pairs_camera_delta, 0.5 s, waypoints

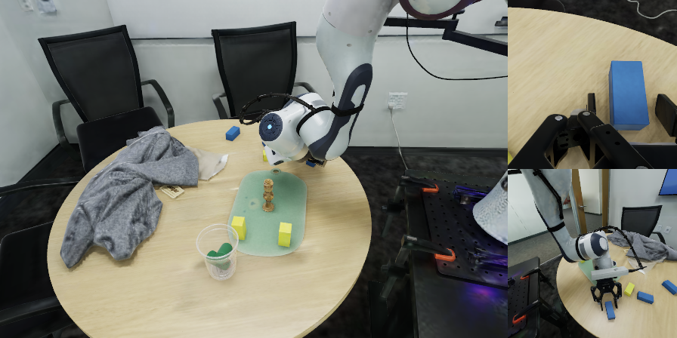R 198 -34 1022, 47 19 86, 77 39 -50, 60. Camera 651, -3 -77 -64

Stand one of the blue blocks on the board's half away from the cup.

position x=-1 y=+1 z=+0 rotation rx=+0.0 ry=+0.0 rz=-0.1 grip=-44
